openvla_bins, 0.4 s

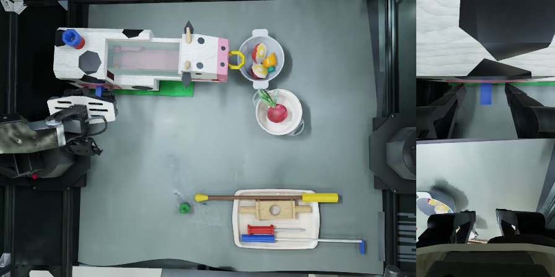R 317 -340 712, -15 52 84, 99 11 11, 27. L -274 -119 796, 6 -47 88, 100 4 -5, 55. Camera 859, -5 -3 -100

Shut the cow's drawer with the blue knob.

128 128 128 128 128 128 113 129 150 104 126 130 130 229
